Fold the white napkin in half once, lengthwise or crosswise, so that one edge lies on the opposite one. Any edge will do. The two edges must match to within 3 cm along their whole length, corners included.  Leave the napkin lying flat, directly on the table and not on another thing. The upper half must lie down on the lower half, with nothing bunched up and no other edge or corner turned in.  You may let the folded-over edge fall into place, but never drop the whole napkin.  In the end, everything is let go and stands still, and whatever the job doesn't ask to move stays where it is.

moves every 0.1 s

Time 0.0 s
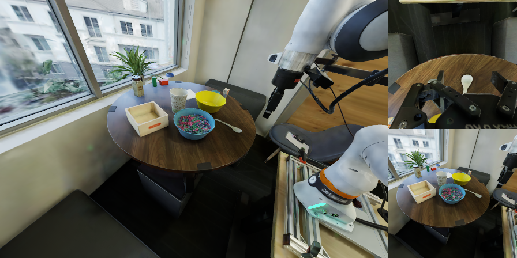C542 R581564352506600498444502417088e677479290

R495499507501503502460
R490498514502506503460
R481497526502508504460
R475496535502509505460
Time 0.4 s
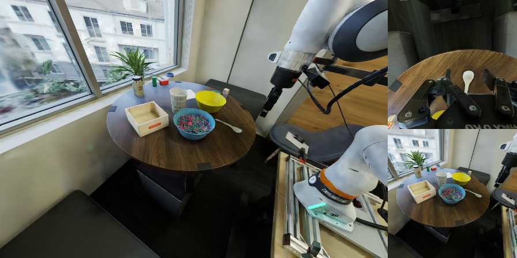C542 R579563355503600500441502419059e676478290

R473495539502508504466
R470495542501508503476
R467494544501508503487
R465494546502508503500
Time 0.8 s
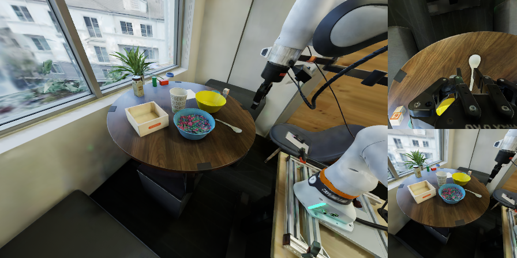C542 R572563365499600501436500423029e669476295

R472495537501507502500
R472495537501507502500
R471494539502507502500
R468493543502508503500
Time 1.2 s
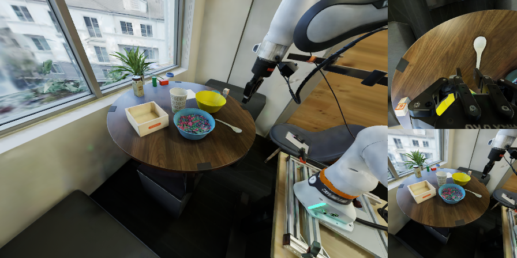C542 R565562375496600503432500426029e661475301

R474494536501506502500
R473495537501507502500
R471495539501507502500
R467495543502508503500
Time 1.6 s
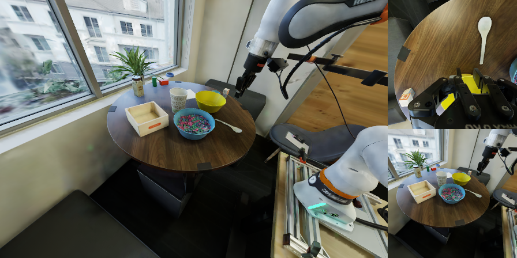C542 R558561385494600505429499430029e654474306

R473496536501506503500
R472497538501506503500
R470496539501507503500
R466495543501508504500
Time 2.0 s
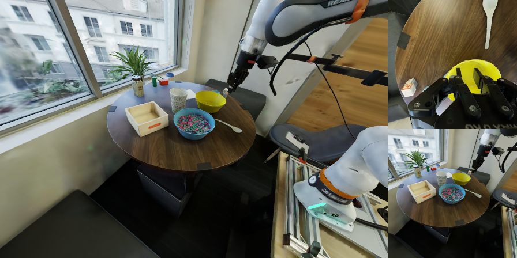C542 R552561395492599507426499433029e647475312

R472496535501507503500
R470497536501507503500
R469498538501507504500
R466497543501507505500
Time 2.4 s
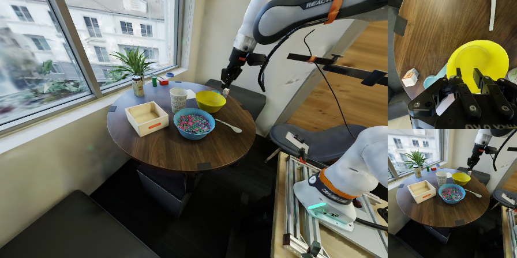C542 R545561404490599510422499437029e640477318

R472498536500506504500
R471499537500507504500
R468500539500507504500
R465500543501508504500
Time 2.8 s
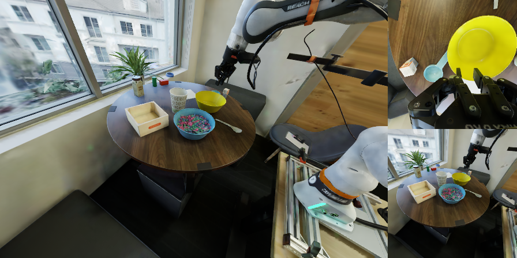C542 R539561414488599512420497441029e634480324

R471500536501506504500
R470502537501506504500
R468503539501507504500
R465503543501508505500
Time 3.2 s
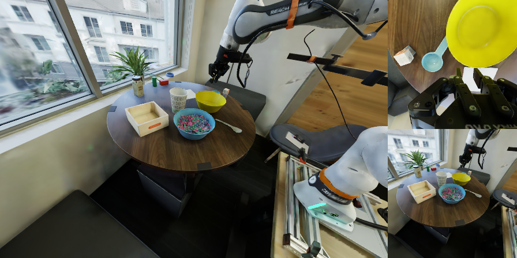C542 R532562424486598514417496445029e627485330

R471503536500507504500
R470508537500506504500
R469511539501507504500
R467513542501508505500
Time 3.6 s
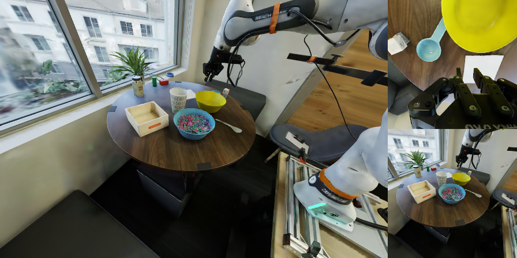C542 R525565433484597516414494449029e620490337

R473510534501506504500
R474516533501504503500
R474521532500503503500
R475523531500503502500
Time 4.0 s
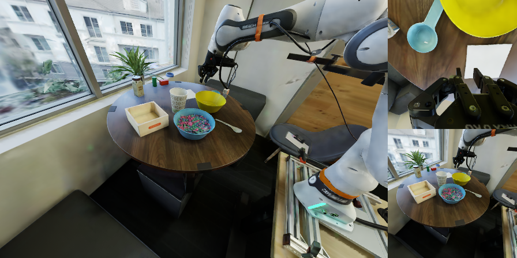C542 R520571441483597517413493451029e614498343

R477527529500502502500
R480528525
R483525520
R486518516
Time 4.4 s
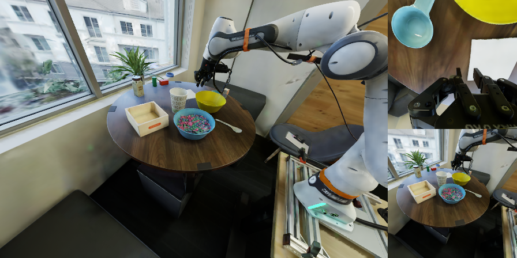C542 R517581446483597517413494452029e610505348

R488513512
R490509510
R491508509
R492507508
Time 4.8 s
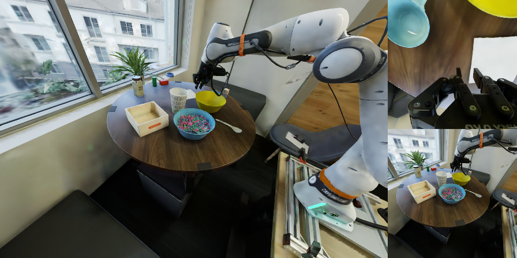C542 R515585448483597517412494452029e608508349

R493507508
R494504507
R494504507
R494505506
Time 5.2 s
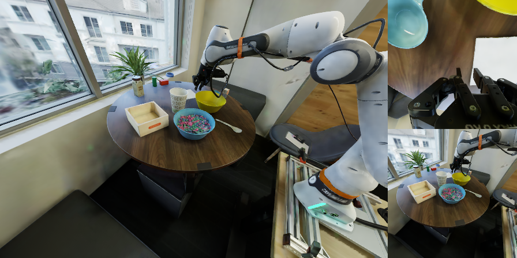C542 R515588448483597517412494452029e608509350

R494505506
R494503506
R494501505
R495499505
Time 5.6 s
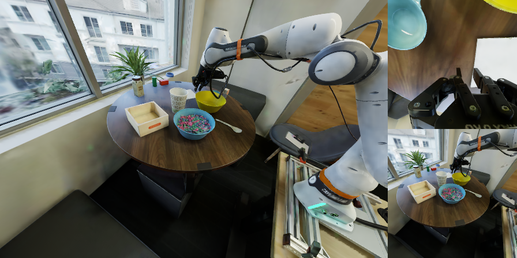C542 R515589448484597517412494452029e607510350

R495497505
R495497505
R495497505
R495497505
R495497505
R496498504
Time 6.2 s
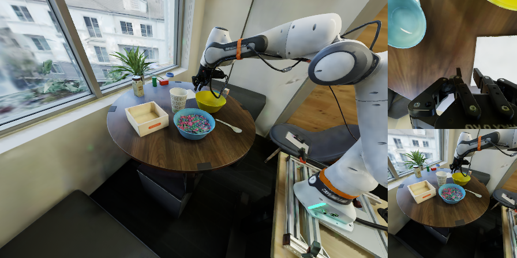C542 R514589449483597517412493453029e607510350

R496499503
R496499503
R496499503
R496499503
R496499503
R496499503
R497500502
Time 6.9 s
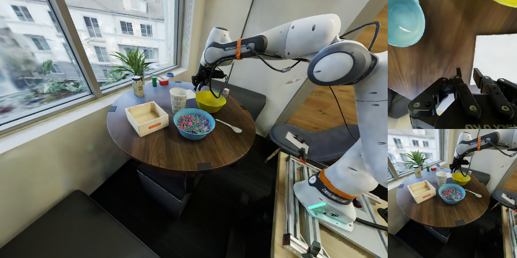C542 R514589449482597517412492453029e607510351

R498500502
R498500502
R498499502
R498499502
R498499501
R498499501
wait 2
R497500499
R494500497
R494500497500499501500
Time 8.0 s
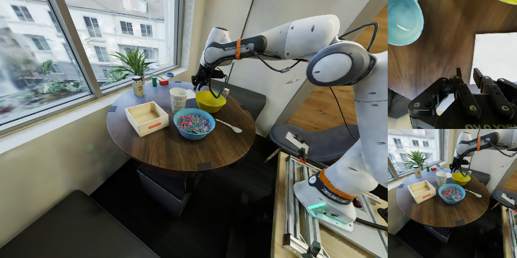C542 R513589449482597517412492453029e607511351

R492500495
R491500494501498501500
R492500495
R492501494
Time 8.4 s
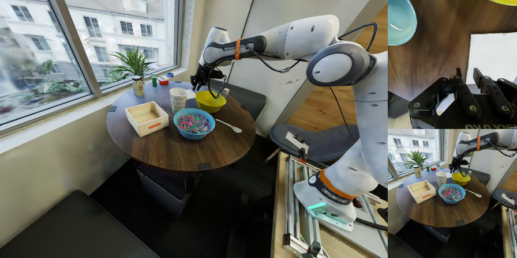C542 R511589448481597517413491452029e607511351

R492501493
R493501494
R494503496
R496506498
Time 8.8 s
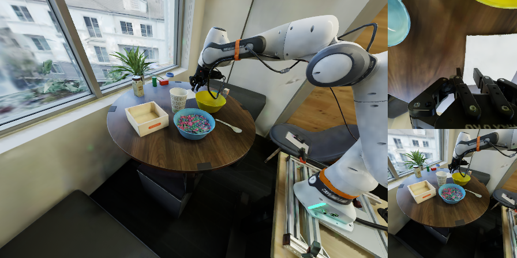C542 R510589447480597517413491451029e606511350

R498508499
R498510499
R498510499
R499510498
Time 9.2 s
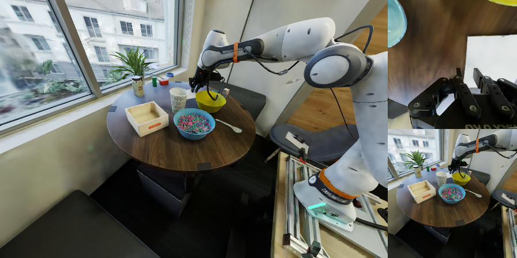C542 R509592447480597517413491451029e605512351

R499510498
R500510497
R500511497
R500500500
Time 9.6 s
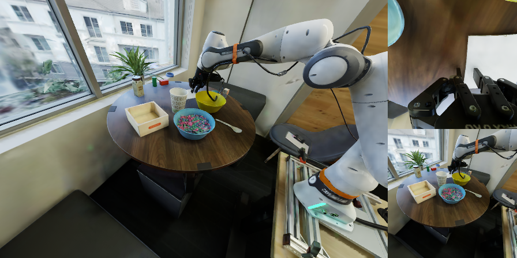C542 R509593448480596518413491451029e605513351

hold
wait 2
R500500500500500500471
R500500500500500500471
R500500500500500500475
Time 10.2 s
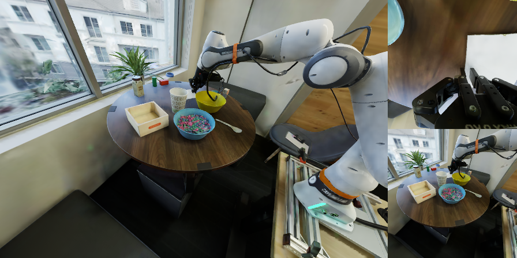C542 R509592448480596518413491451012e605513351

R501501499500500500485
R501502499500500500492
R501502499500500500492
R501502499500500500492
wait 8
R501502499
R501501499
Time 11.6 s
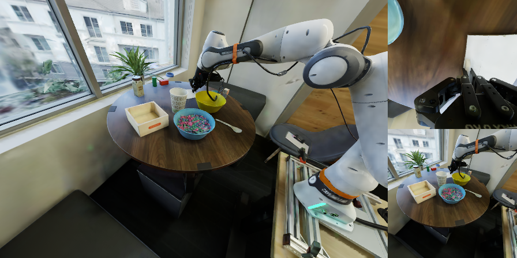C542 R509592448480596518413491451008e605513351

R501501499
R501501499
R501489499499500501492
R500477500498500503492
R501456500497500505492
R502436501496499506492
R504421500495498507492
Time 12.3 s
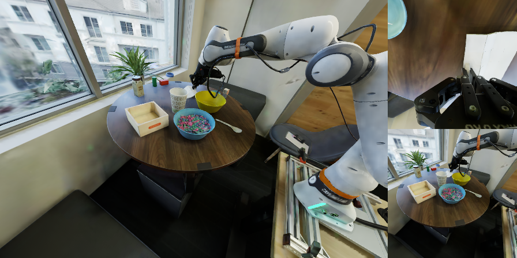C542 R508584449475595517413486453008e607511351

R506415499494498506492
R507424498494497506492
R506437499495497506492
R502458498496497504492
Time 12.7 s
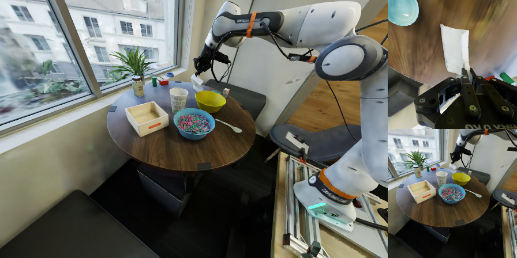C542 R510564450468594513414478453008e611507351

R499474497497498502492
R494487493
R490494491
R483498487
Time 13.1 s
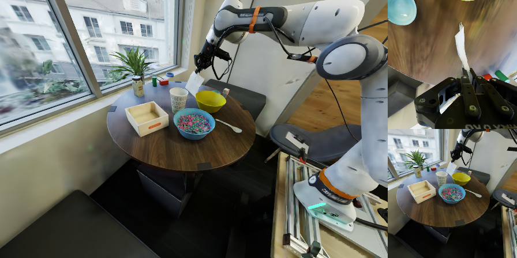C542 R509561448467594512415476453008e611507351

R477500485
R471502483
R467503483
R467506484
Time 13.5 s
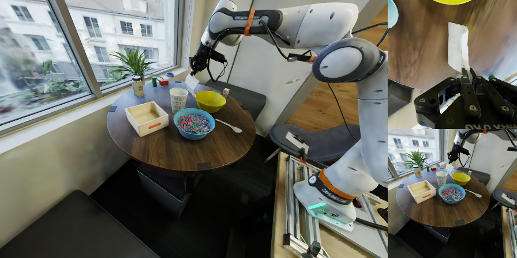C542 R501564443467594509416475451008e608509351

R468509486
R470511489
R471513491
R474514494503502499492
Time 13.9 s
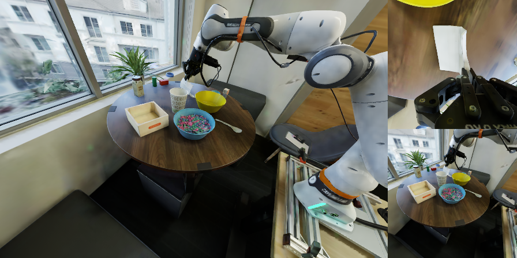C542 R493570437466594508417474451008e604513350

R476514495503502499492
R482513499503502499492
R486511501503502499492
R492508505504502498492
